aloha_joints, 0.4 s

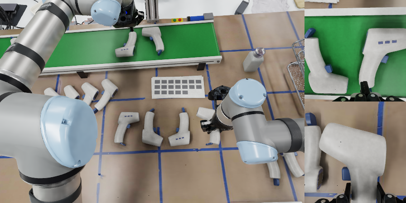R joints 93 -91 134 -133 -89 1, 371 -216 76, -3 3 -100, 2 -100 -3, 40. L joints -100 -137 -52 -71 89 169, 806 89 178, 17 -5 -98, -1 100 -5, 1. Camera 178 -13 815, 40 4 -91, -3 -100 -5
[-1.748, -2.383, -0.908, -1.238, 1.557, 2.944, 0.01, 1.615, -1.585, 2.337, -2.324, -1.547, 0.014, 0.46]

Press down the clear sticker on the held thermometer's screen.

[-1.793, -2.048, -1.319, -1.102, 1.473, 2.730, 0.00, 1.562, -1.565, 2.099, -1.957, -1.291, 0.669, 0.00]
